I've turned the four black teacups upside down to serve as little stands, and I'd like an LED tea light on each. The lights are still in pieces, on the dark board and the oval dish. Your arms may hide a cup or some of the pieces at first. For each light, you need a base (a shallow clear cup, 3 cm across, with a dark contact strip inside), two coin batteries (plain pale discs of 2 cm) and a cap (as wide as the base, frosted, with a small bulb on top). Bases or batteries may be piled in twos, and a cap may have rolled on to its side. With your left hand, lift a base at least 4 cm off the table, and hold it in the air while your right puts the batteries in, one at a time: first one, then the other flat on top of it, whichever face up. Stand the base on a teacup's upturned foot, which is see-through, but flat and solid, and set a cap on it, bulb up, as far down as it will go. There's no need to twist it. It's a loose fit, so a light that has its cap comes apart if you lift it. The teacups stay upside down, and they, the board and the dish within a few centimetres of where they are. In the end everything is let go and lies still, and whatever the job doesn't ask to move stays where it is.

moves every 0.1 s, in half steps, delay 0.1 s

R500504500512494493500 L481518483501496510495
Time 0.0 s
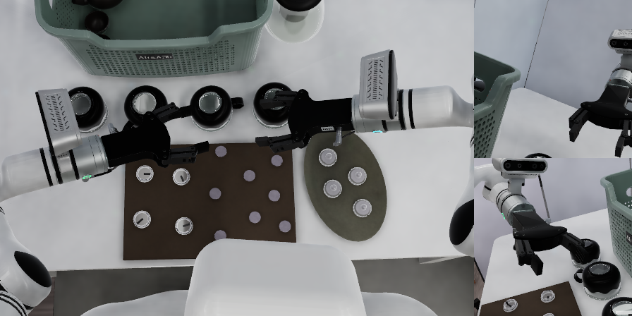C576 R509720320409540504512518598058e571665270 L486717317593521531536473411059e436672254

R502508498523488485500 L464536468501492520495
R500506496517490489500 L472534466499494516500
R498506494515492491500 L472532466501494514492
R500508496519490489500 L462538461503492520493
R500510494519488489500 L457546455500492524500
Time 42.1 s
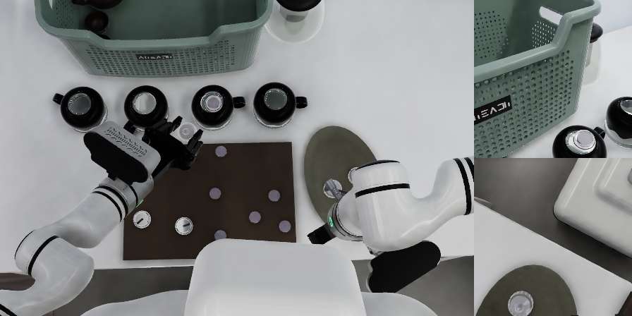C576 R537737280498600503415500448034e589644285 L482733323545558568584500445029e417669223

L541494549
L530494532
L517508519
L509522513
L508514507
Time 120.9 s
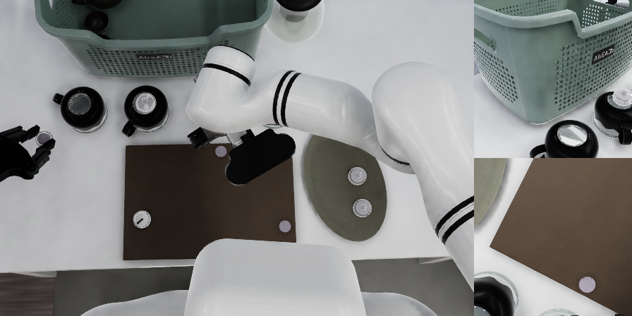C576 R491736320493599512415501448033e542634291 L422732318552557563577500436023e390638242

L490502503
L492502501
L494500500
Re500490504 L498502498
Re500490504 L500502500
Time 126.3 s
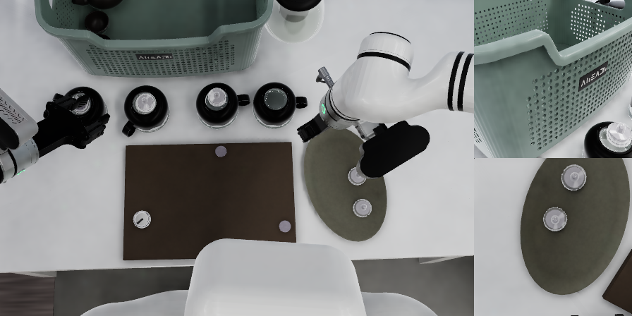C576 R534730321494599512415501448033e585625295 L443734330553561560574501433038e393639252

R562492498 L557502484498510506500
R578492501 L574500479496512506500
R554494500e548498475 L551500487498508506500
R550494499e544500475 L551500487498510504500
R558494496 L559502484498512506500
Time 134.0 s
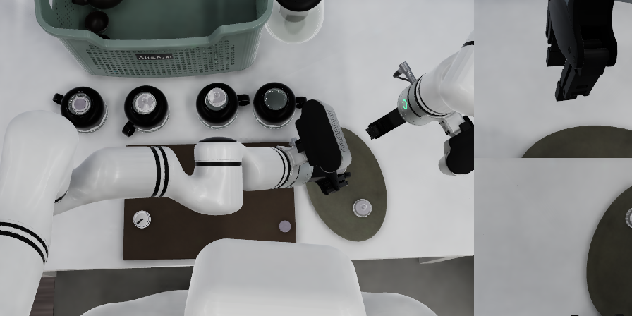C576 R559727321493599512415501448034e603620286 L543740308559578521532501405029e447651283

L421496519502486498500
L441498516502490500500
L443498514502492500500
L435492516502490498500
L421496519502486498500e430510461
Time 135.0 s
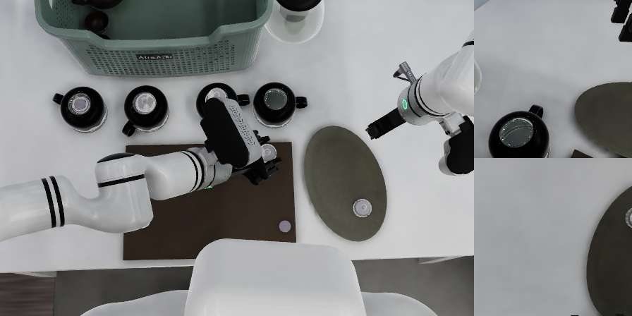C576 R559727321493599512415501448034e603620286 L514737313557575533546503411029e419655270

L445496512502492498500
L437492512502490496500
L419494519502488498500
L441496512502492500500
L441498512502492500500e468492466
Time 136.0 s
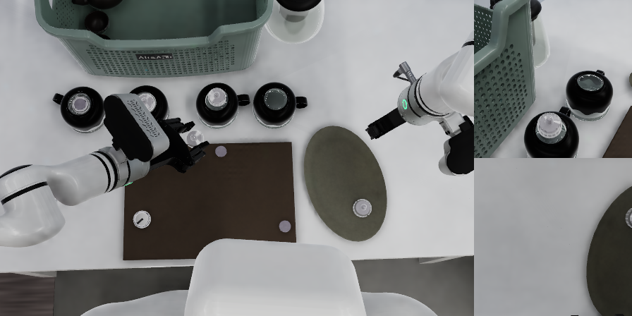C576 R559727321493599512415501448034e603620286 L483734319555571544560504420029e400647257

L417496515502488498500
L441498510502492498500
L441498510502492498500
L435494512502490496500
L417496515502488498500
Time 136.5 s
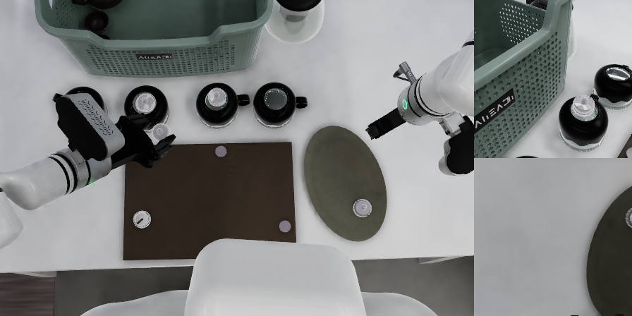C576 R559727321493599512415501448034e603620286 L468733321554568550566503425029e394640253

L441496510502492498500
L441496510502494498500
L435492512502492496500
L419492519504490498500
L445492514504494498500
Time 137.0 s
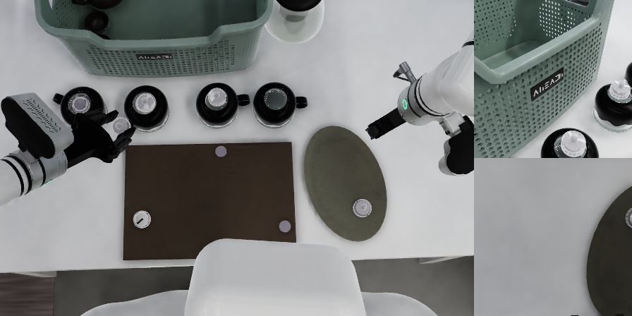C576 R559727321493599512415501448034e603620286 L452732324552565555571502430029e391634253

L445494512504494498500
L437492514504492494500
L427494513502490496500
L447496509502494498500
L459498509502496498500e497510484
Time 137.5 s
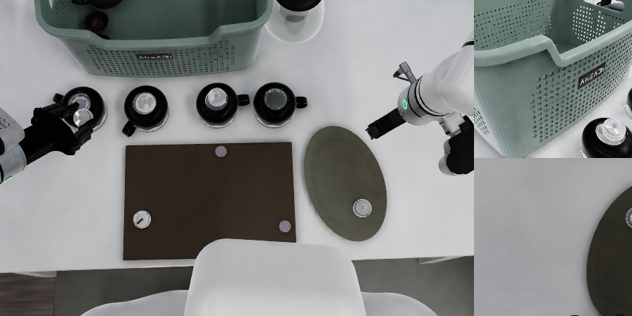C576 R559727321493599512415501448034e603620286 L438730327551562560576500435029e390632252

L463502512e499516482
L467504508502498500500
L480502507
L493506508
L503510508
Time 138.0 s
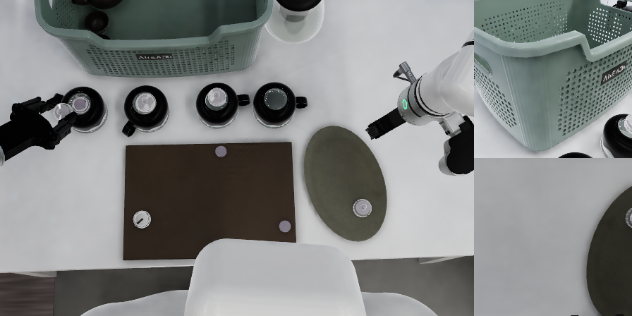C576 R559727321493599512415501448034e603620286 L430730329550560562578500437029e391634250

L509508511
L507508511
L505508508e504516494
L503508508e504516494
L502510506
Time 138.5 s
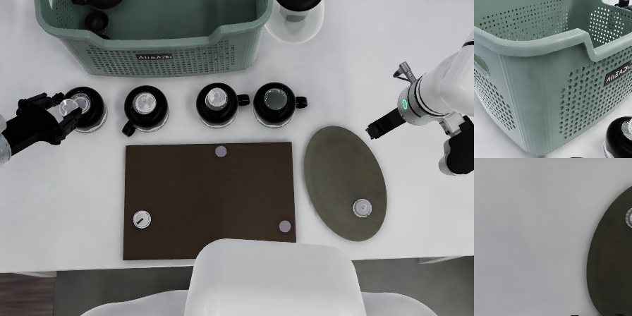C576 R559727321493599512415501448034e603620286 L432732331550560562578500437029e392637251

L502506504
L502500504
hold
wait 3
L502506506
L505514510
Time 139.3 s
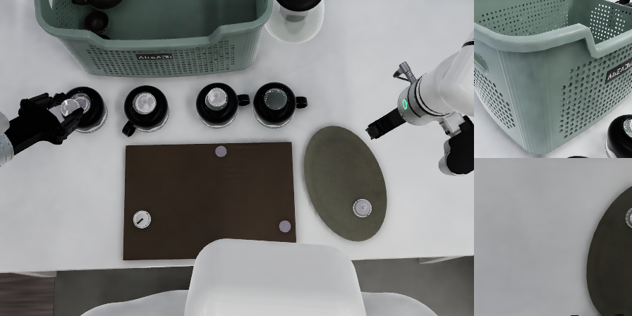C576 R559727321493599512415501448034e603620286 L432734332550560562578500437029e393639251

L511514509
L512510507
L508508505
L506506504
L506504504
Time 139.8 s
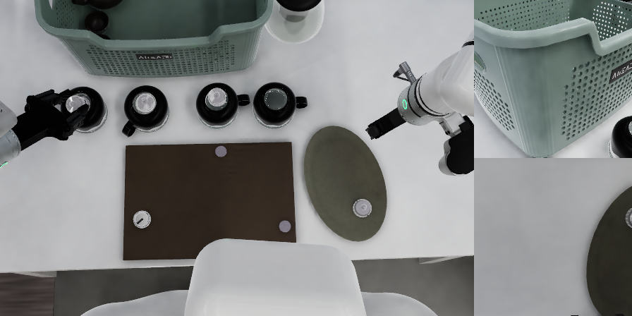C576 R559727321493599512415501448034e603620286 L433736334550560562578500437029e395641253

L506502506
L506502504
L504502504
L504502502
L502504502
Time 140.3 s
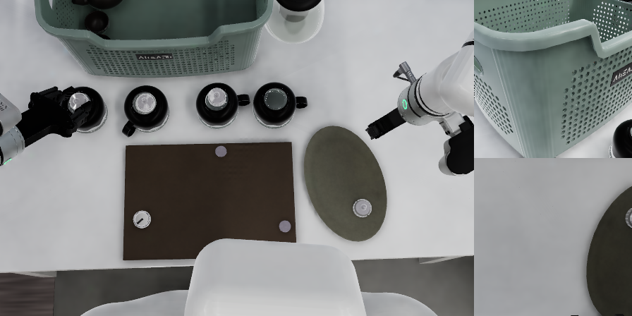C576 R559727321493599512415501448034e603620286 L435736336550560562578500437029e395642254

L502504500
L502504500
L502504498
L502504498
L502504498498500502500
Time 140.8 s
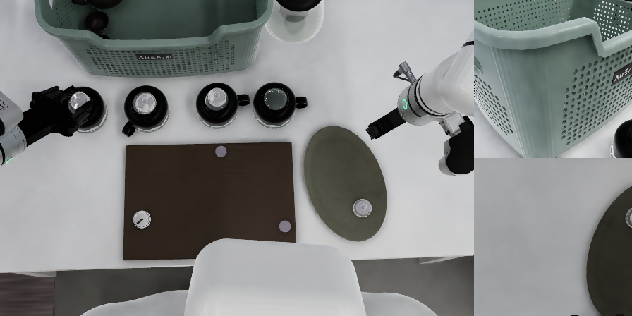C576 R559727321493599512415501448034e603620286 L435737336550560562578500437029e396642255

L500504498494500506500
L500502500492500505500
L498500502493500508500
L498500502493500508500
L498500500491500507500
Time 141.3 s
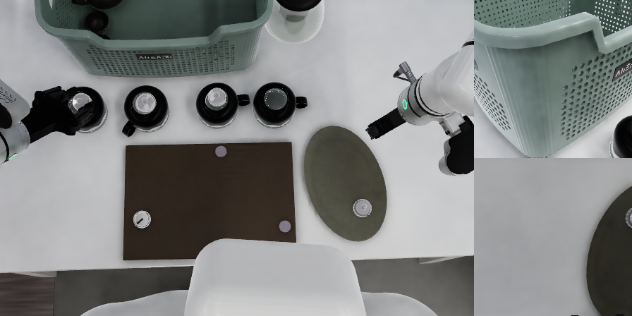C576 R559727321493599512415501448034e603620286 L435738336547565559578500438029e395639257

L496500502493500508500
L498500502493502508500
L498502500492502505500
L500500502493500508500
L498500502493500508500
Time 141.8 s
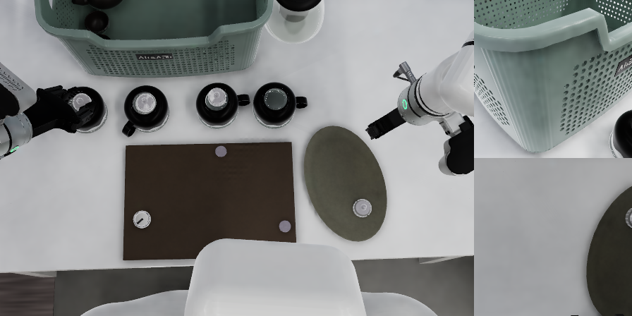C576 R559727321493599512415501448034e603620286 L435738336544572554578500437029e396634262

L498500500494500506500
L496500502496500506500
hold
hold
hold
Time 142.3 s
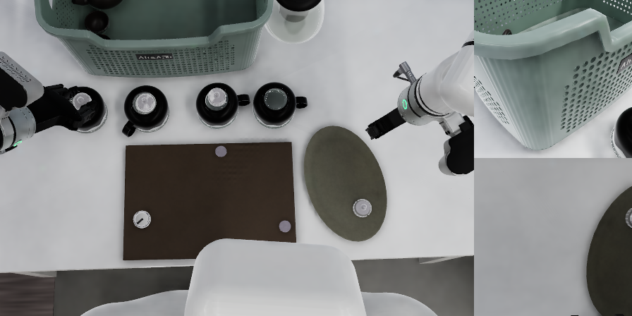C576 R559727321493599512415501448034e603620286 L436738337541576551578500437029e396631265

hold
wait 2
R470504500 L500500500500500500514
R440508500 L500500500500500500512
R442506500 L500500500500500500508
R444508498 L496486494
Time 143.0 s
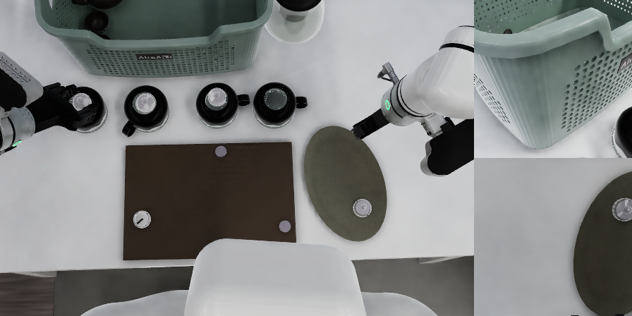C576 R552727321493599512414500449034e599622288 L435738336541576551578500438040e396630265

R438510500 L491474487
R420510499 L485466487
R446508498e463522512 L487476491
R446508496e463524510 L495486490502502498500
R438510498 L501490482
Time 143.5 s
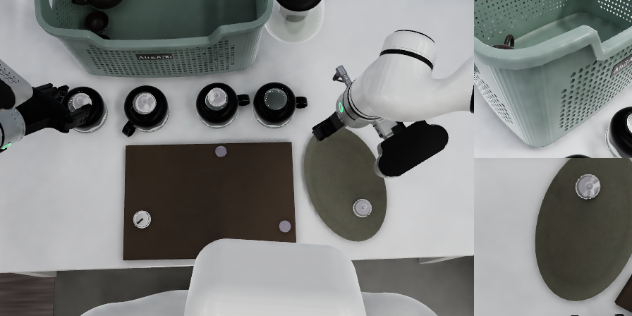C576 R538730321494599512414501448034e588627293 L434733334541575551578500437040e393625262

R420510497 L502492476
R442506498 L501494486
R444506496 L508500468502504498500
R438508500 L519504449506510494500
R420510497 L523512431505510492500
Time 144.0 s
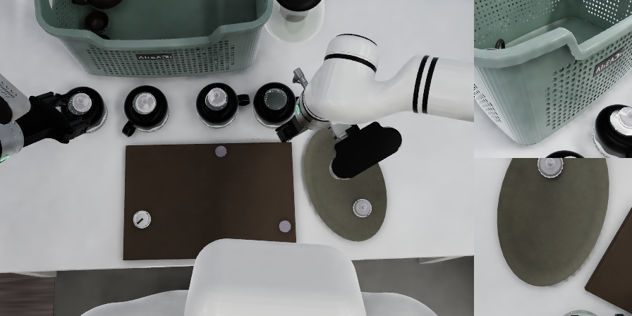C576 R523732321494599512414501449034e575631296 L436731328544574551576500435040e391625257

R442508494 L515510453500506494500
R442506492 L521508453502506494500
R436508496 L524506445506508494500
R420510493e431520489 L529512430503508492500
R442508492e451516489 L521508453502506494500
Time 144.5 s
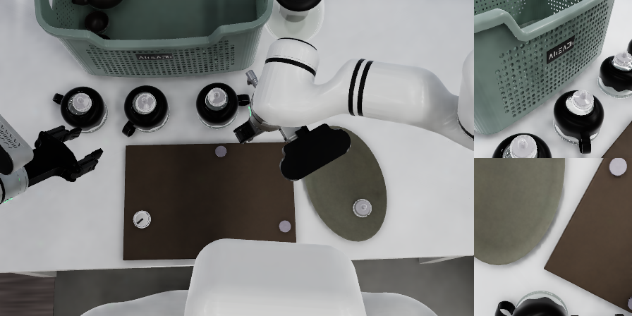C576 R509734321494599512414501449034e561633296 L440733315550570551571500430040e388630246

R449508491 L521506453504506494500
R440508496 L528506442507508492500
R424508491 L531510428505510490500e500516464
R451506491 L519506457502506494500e501508486
R481504491 L517506461502502494500
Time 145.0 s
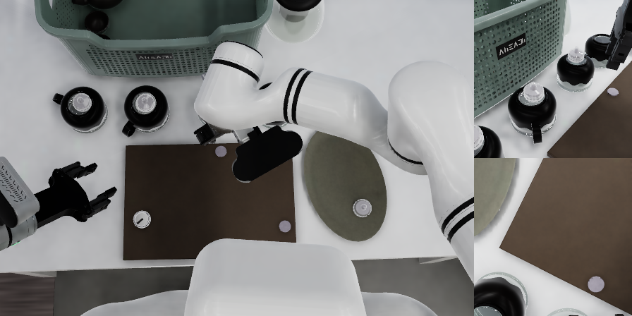C576 R493736320494599512414501449034e544636292 L447735300559564549565499424040e388634236

R498502498 L524506445506506494500
L529512430507508492500
L517506459504504494500
Re504490506 L518510469502504496500e507516492
Re504488506 L522514471504504496500e508520497
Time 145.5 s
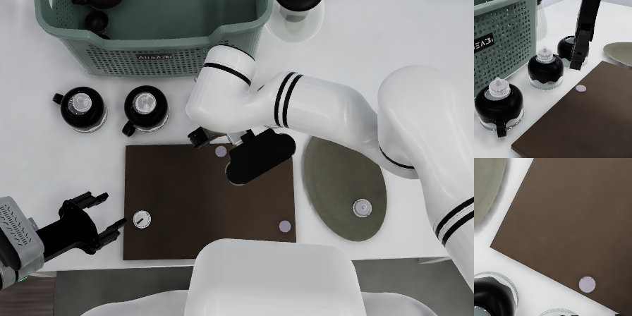C576 R491736320494599512415501448034e542636291 L451736288564559549561500421040e389638229

R498496504 L524516470502504496500
L515508485
L512512499
L512516505
L514516507
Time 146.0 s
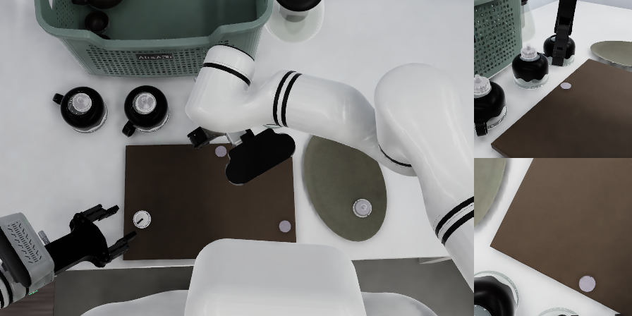C576 R491736320494599512415501448034e542635291 L455740284566558548559500419040e391641229

L512514505
L510512503
Re504490506 L510510503
Re504488506 L510510505
L510510505
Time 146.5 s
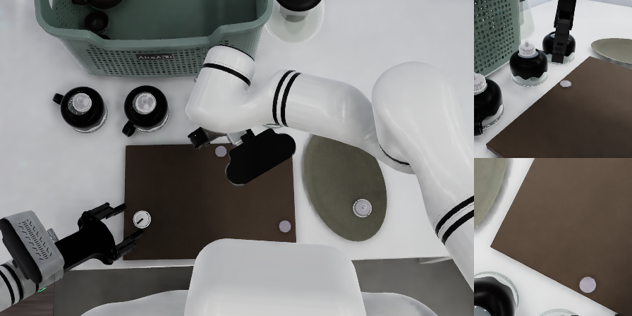C576 R491736320494599512415501448034e542634291 L457743285566558548559500419040e392645230

L508510503
L504506500
hold
hold
hold
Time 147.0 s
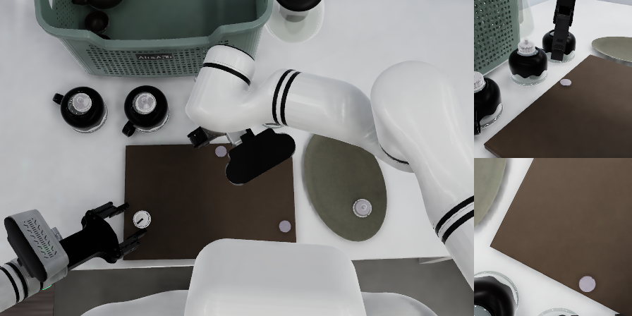C576 R491736320494599512415501448034e541633292 L458744286566558548559500419040e393646230

hold
L508510503
L514522507
L515522509
L512518507
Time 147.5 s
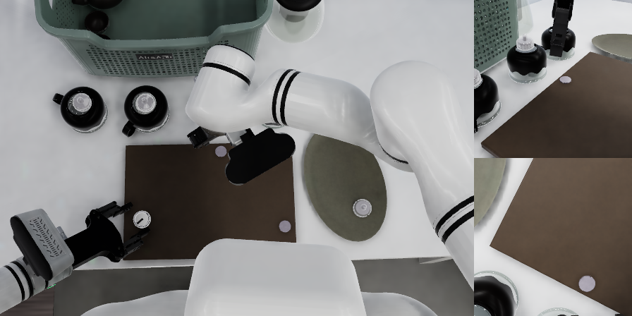C576 R491736320493599512415501448034e541633292 L459746286566558548559501419040e394648231

L508512505
L508510503
L506504502500500498477
L502502500500500498477
L500500500500498500486
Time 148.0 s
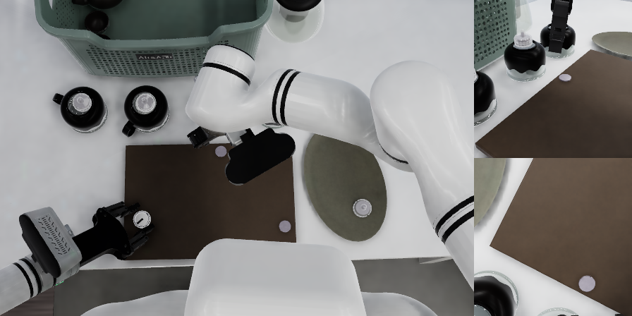C576 R491736320493599512415501448034e541633292 L461749287566557548559500419028e396651232

L500500500500498500494
L500500500500500500494
L498500502500500500494
R505528492 L502482502500500500504
R509554485 L504464502
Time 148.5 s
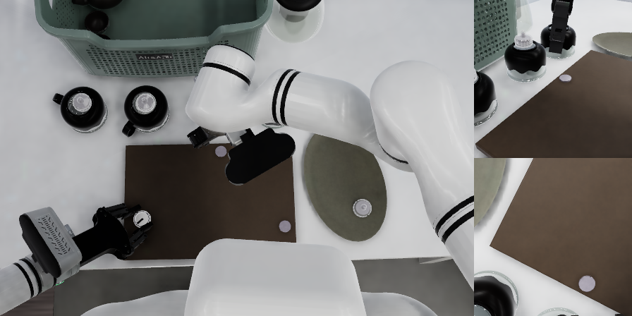C576 R491737320493599512415501448034e541634291 L461749287566557548559500419024e396651232

R512564477500500502500 L525460514500502500500
R507558478 L545470523500504502500
R503542484 L558474528500506500500
R501528490 L552480525500506500500
R500518494 L547484523500506500500
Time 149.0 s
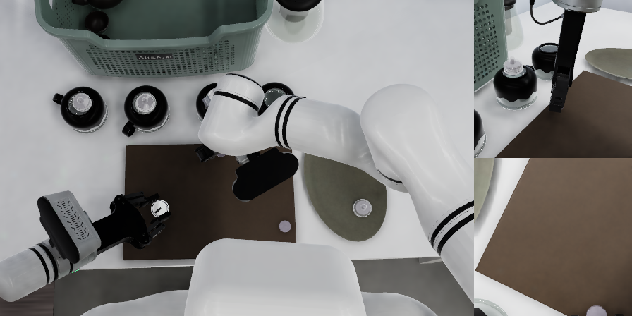C576 R493749317492599513414500448034e542641288 L471741291567558546556500417024e394648234

R500512494 L533488516
R498508496 L525490514
R500504496 L523492512500502500500
R498502494 L525490512
R498502496e494494502 L519492509502504498500
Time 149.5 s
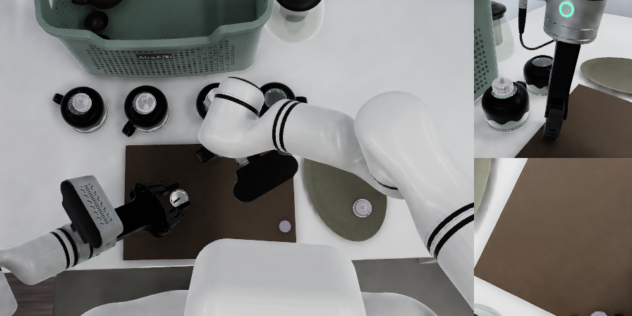C576 R493751317492599513414500448034e541642287 L478739295569558544554500416024e395649238

Re494494502 L518494507
L514496505
L514496505
L514494507
L514494507500502500500
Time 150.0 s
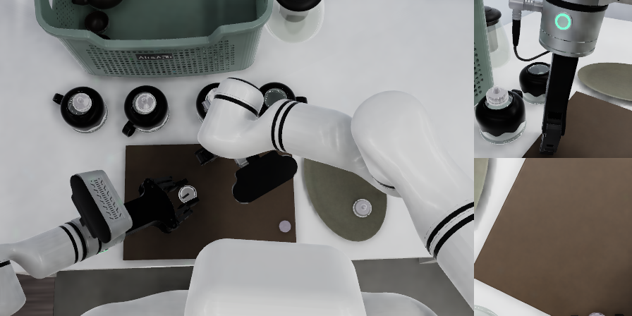C576 R493751317492599513414500448034e540641287 L482738296570557543553500415024e396649240

L510496505
L506496502
hold
hold
hold
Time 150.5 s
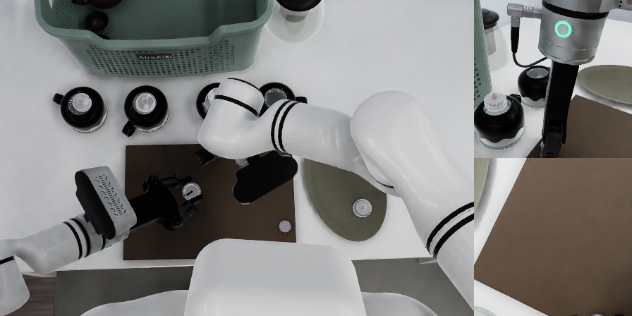C576 R493751317492599512415500448034e540641287 L483737297570557543552500415024e396650241

hold
R500502500500500500488
R500506500500500500488
R500506496500500500483
R498504494498500500489
R500502496498498500493
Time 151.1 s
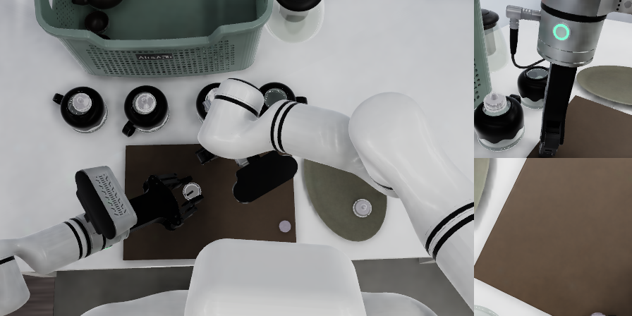C576 R493751317492599513415500448019e540641287 L483737297570557543552500415024e396650241

R500502496500500500494
R500502496500500500494
R501478492498500500504
R501454488
R499440480489498511500
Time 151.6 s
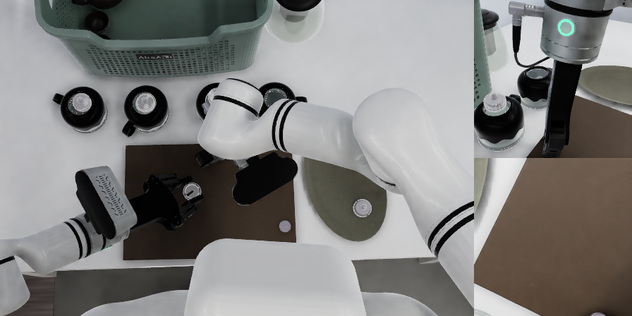C576 R492749315492599511415499448019e542640288 L483737297570557543552500415024e396650241

R500440468479498521500
R507444460474502524500
R505446454474502524500
R496468464481502517500
R488488473491502507500
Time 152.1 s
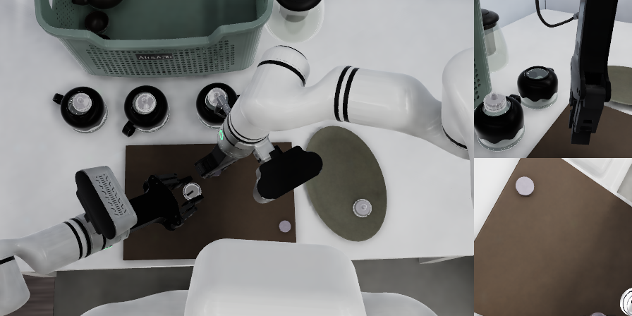C576 R491735304474596492418474449019e558635295 L483737297570557543552500415024e396650241

R476500474
R471506478
R473508484
R479508487
R487504491
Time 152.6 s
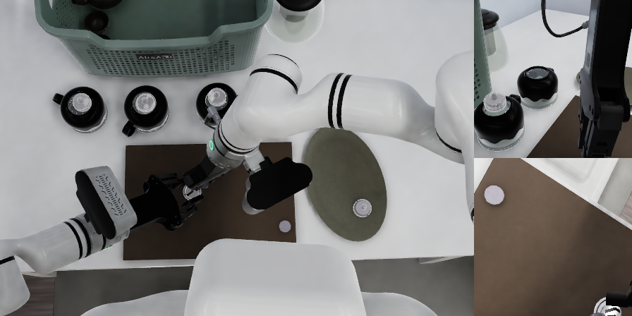C576 R486735300472595490418471450019e556636294 L483737297570557543552500415024e396650241

R490502495
R490502495
R488502493
R488502495
R488502495
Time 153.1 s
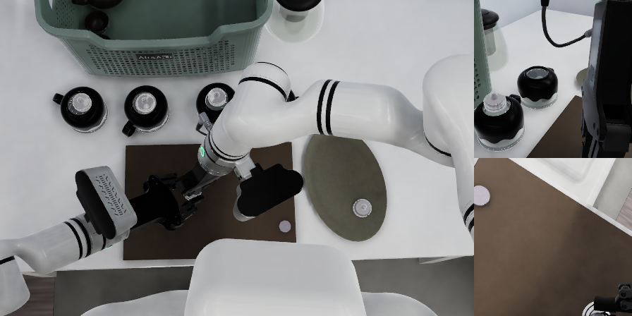C576 R483736297472595490419471450019e554637294 L483737297570557543552500415024e396650241

R490502495
R494502498
hold
hold
hold
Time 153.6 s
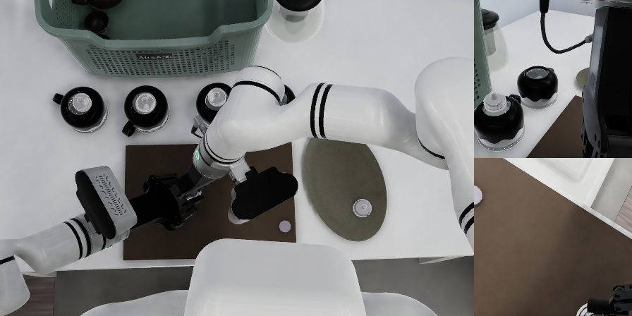C576 R481736296472595490419471450019e552637293 L483737297570557543552500415024e396650241

R500500502500500500514
R500500500500500500507
hold
hold
hold
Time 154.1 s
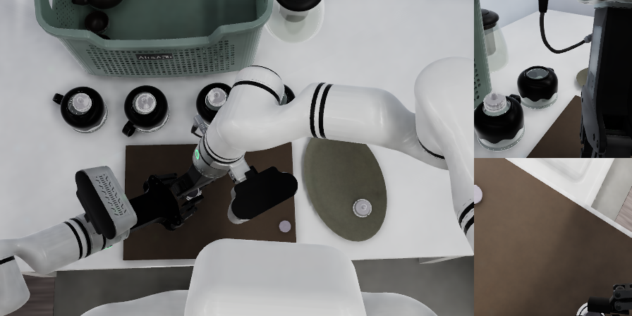C576 R481736297472595490419471450026e553637294 L483737297570557543552500415024e396650241

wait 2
R517480511
R533462520
R546458525500502498500
R551460519500502496500
R558470500503502490500
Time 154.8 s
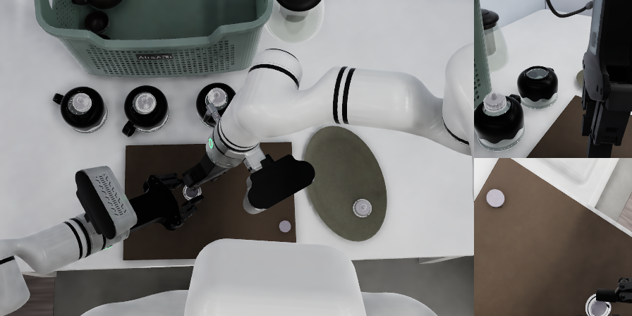C576 R487729299473596490419471449026e558632296 L483737297570557543552500415024e396650241

R565478484505502484500
R568482478507500482500
R565498482509500485504
R565516480507498484500e520504499
R561522480505500484500e516514497
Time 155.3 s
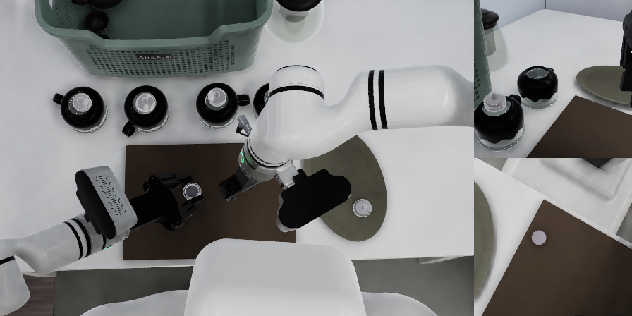C576 R503726294485599495416485449027e565626298 L483737297570557543552500415024e396650241

R541516487503502490500
R527520488503500492500
R525526490503500492500
R521526485503498492500
R517520489
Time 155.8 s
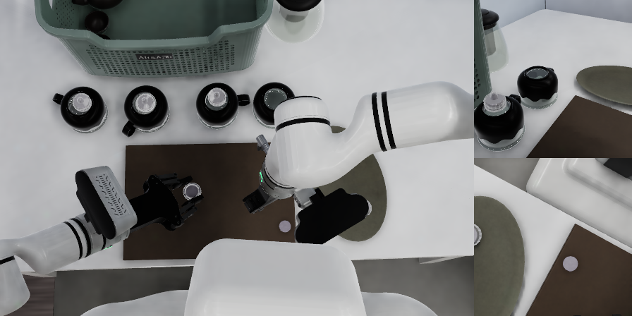C576 R513731291495600498415494448029e566629297 L483737297570557543552500415024e396650241

R513516491500500496500e505524492
R512514495e505524492
R511514493500502496500
R510512495
R508510495500500496500
